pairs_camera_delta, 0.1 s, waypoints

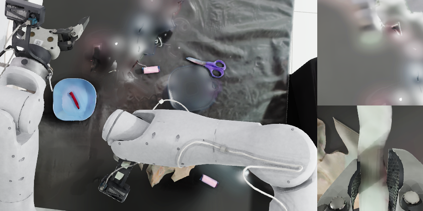R -79 134 1048, -8 31 95, -89 -45 7, 20. L -215 -209 850, 25 -88 41, 97 26 -3, 121. Camera 1129, 0 -19 -98

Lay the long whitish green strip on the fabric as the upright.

R: position x=+20 y=-9 z=+2 rotation rx=+0.9 ry=-0.2 rz=-5.9 grip=-11
